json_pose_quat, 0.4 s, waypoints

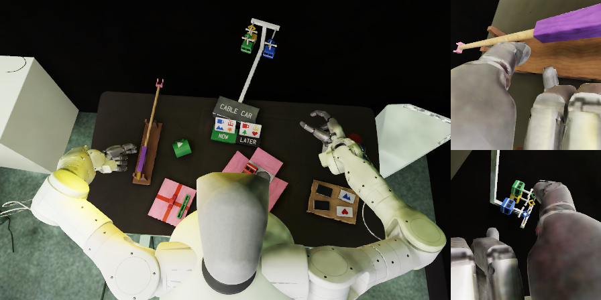R 540 -269 177, 48 79 -37, -66 61 44, 63, tips -39 -60 204, -37 -132 203, -15 -76 100, 4 -80 92, 22 -87 79. L 453 394 62, 43 -87 -23, -8 22 -97, 26, tips -33 87 194, -32 120 193, -12 79 98, 5 80 91, 25 86 80. Camera 5 4 1310, 34 2 -94, 4 -100 -1
{"right": {"position": [0.540, -0.269, 0.177], "rotation": [0.407, -0.217, 0.800, 0.383], "gripper": 0.063, "thumb": [-0.039, -0.060, 0.204], "index": [-0.037, -0.132, 0.203], "middle": [-0.015, -0.076, 0.100], "ring": [0.004, -0.080, 0.092], "little": [0.022, -0.087, 0.079]}, "left": {"position": [0.453, 0.394, 0.062], "rotation": [0.147, -0.169, 0.767, -0.601], "gripper": 0.026, "thumb": [-0.033, 0.087, 0.194], "index": [-0.032, 0.120, 0.193], "middle": [-0.012, 0.079, 0.098], "ring": [0.005, 0.080, 0.091], "little": [0.025, 0.086, 0.080]}}

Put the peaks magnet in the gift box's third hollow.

{"right": {"position": [0.541, -0.283, 0.168], "rotation": [0.421, -0.377, 0.785, 0.255], "gripper": 0.066, "index": [-0.036, -0.132, 0.203]}, "left": {"position": [0.453, 0.395, 0.062], "gripper": 0.028, "index": [-0.032, 0.119, 0.193]}}
